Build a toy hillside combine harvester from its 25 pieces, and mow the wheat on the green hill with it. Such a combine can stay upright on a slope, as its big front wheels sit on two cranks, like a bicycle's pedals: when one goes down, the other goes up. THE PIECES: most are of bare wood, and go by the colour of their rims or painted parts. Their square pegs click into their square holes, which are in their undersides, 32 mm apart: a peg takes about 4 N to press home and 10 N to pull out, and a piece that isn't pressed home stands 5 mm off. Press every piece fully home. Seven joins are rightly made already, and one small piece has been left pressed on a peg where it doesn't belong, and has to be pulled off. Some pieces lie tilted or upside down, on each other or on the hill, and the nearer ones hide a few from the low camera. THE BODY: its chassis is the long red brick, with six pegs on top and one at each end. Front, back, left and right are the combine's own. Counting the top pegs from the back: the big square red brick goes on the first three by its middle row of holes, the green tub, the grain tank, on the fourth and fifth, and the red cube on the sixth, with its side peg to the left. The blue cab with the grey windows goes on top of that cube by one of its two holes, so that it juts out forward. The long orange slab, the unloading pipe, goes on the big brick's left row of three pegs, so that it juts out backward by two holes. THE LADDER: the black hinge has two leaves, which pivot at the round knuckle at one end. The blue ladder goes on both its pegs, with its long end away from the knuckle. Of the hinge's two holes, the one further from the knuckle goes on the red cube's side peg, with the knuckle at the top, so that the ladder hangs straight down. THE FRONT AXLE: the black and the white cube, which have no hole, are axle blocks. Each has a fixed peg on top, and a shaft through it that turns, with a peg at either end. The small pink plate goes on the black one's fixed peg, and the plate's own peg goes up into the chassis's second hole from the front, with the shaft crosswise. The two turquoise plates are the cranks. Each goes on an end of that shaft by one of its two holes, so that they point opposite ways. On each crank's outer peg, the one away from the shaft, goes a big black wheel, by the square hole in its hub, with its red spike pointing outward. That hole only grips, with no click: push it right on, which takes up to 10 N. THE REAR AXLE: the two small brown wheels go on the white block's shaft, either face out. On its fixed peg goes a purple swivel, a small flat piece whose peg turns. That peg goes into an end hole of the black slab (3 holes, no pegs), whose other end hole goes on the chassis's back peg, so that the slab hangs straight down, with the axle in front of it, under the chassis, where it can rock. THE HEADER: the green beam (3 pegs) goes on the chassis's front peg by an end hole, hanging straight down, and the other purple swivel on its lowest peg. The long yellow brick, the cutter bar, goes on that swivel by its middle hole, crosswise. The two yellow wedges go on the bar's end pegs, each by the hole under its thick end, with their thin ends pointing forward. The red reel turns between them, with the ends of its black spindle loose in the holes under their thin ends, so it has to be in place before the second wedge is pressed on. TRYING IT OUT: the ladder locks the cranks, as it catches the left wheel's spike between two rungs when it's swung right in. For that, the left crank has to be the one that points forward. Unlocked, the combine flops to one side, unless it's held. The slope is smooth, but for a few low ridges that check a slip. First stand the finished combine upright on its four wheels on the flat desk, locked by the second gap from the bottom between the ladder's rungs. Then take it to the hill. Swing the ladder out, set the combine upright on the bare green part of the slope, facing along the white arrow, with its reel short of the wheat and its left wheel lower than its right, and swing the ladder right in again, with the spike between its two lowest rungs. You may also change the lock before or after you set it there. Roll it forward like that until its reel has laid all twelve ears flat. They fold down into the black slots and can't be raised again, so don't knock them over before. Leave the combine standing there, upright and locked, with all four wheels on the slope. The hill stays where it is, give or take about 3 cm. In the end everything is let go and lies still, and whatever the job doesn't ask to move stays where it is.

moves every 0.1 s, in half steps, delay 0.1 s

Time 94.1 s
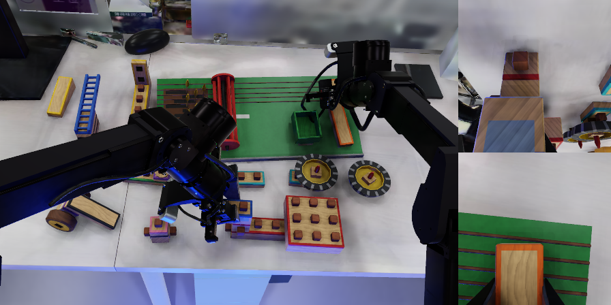C556 R568661406490573568598497518031 L516655327550587498504500600031

R500498502502500500469 L500502500500500500470
R500498502500500500469 L500502500500500500470
hold
hold
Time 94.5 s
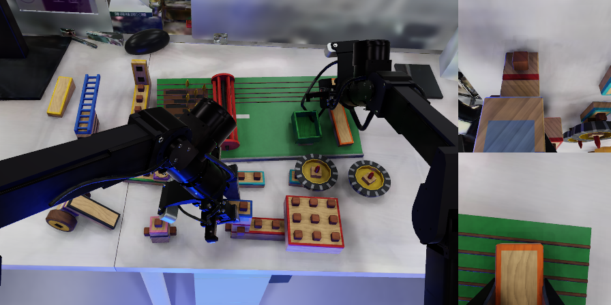C556 R568660406490573568598497518031 L516655327550587498504500600031

hold
hold
R502492496
R502480496
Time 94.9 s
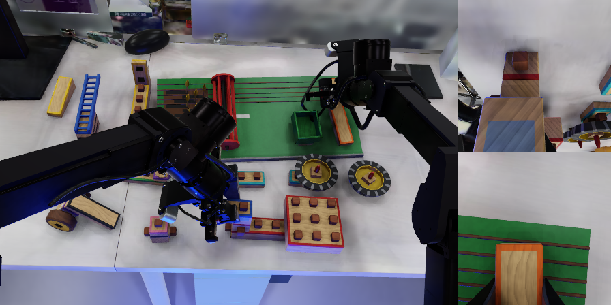C556 R568660406490573568598497518031 L516655327550587498504500600031

R495460480498494496490
R488440465498488494490
R476436433493474490490
R464446410489462487490
